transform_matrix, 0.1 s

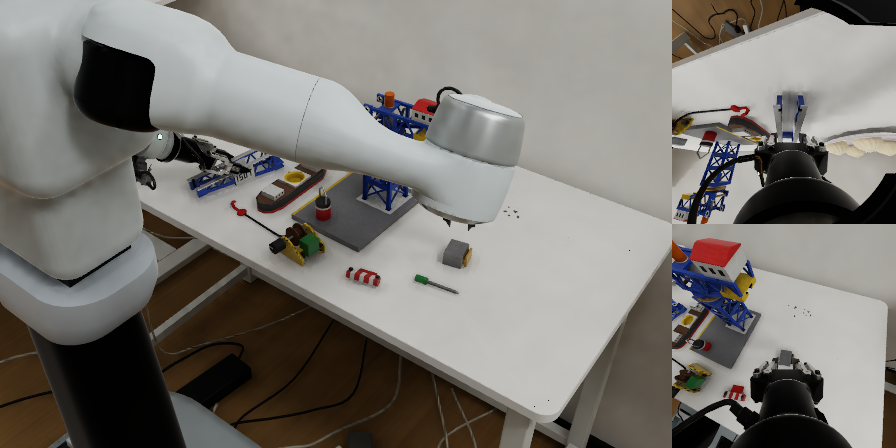R 540 -326 90, 37 18 -91, 34 -94 -4, 32. L 501 172 35, 79 -23 -57, 28 96 0, 49. Camera -436 -816 919, 62 49 -61, 62 -79 0
right matrix: 0.862 0.344 0.373 0.540 0.298 -0.938 0.177 -0.326 0.410 -0.041 -0.911 0.090; gripper: 0.032
left matrix: -0.543 0.283 0.791 0.501 0.160 0.959 -0.234 0.172 -0.825 0.000 -0.566 0.035; gripper: 0.049

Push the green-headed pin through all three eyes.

right matrix: 0.926 -0.099 0.365 0.532 -0.135 -0.988 0.075 -0.307 0.353 -0.118 -0.928 0.093; gripper: 0.033
left matrix: -0.542 0.282 0.791 0.501 0.159 0.960 -0.232 0.172 -0.825 0.000 -0.565 0.035; gripper: 0.005
